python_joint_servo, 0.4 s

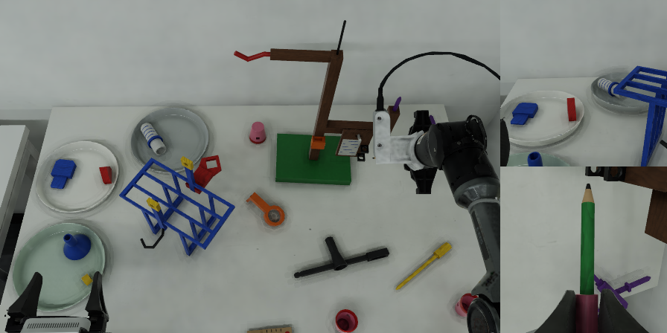R joints 2 97 -83 -4 54 -85, 421 -301 193, 45 -9 -89, 89 -1 45, 11. L joints -2 -1 0 5 9 -7, 185 298 199, 100 1 -8, 1 -100 -2, 89. Camera -12 5 912, 50 0 -87, 0 -100 0
right.servo_j([0.028, 1.698, -1.441, -0.071, 0.941, -1.489])
right.gripper.move(0.011)
left.servo_j([-0.040, -0.011, 0.004, 0.080, 0.152, -0.123])
left.gripper.move(0.089)

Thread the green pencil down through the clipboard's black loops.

right.servo_j([0.171, 1.673, -1.407, -0.370, 0.855, -1.511])
right.gripper.move(0.001)
